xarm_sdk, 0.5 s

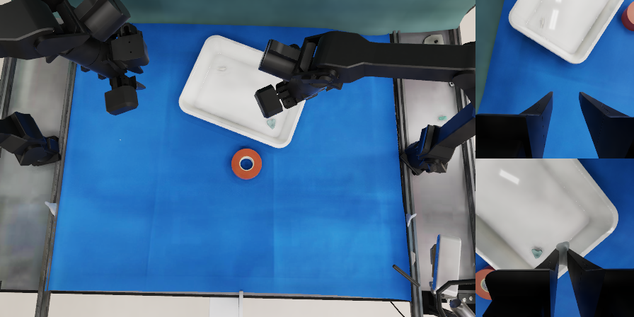R 130 -129 90, 17 9 -98, 44 -90 0, 9. L 139 211 143, 8 -37 -93, -98 -20 -1, 34. Camera -162 10 791, 20 -3 -98, 1 -100 3
right.set_servo_cartesian([130.1, -129.5, 90.3, -180.0, -11.1, 26.3])
right.set_gripper_position(89)
left.set_servo_cartesian([139.2, 210.7, 143.0, -179.6, -22.2, -78.4])
left.set_gripper_position(331)

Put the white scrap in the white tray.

right.set_servo_cartesian([109.1, -51.4, 35.1, -180.2, -11.7, 41.1])
left.set_servo_cartesian([139.3, 210.7, 142.9, -179.6, -22.1, -78.3])
left.set_gripper_position(330)
